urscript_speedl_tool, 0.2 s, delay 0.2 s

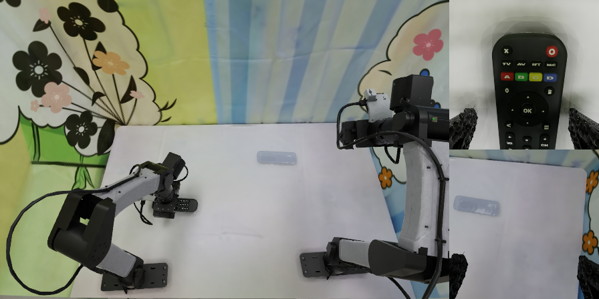R 346 579 386, -2 87 49, 100 -2 6, 94. L -216 880 302, -6 100 -1, 8 1 100, 81. Camera 898, -2 86 52, 100 3 0

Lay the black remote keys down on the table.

speedl(in_tool([-0.004, -0.023, 0.003, 0.11, -0.02, 0.05]), a=5) # right
rq_move(0) # right
speedl(in_tool([-0.001, 0.007, -0.002, 0.02, 0.01, 0.01]), a=5) # left
rq_move(146) # left
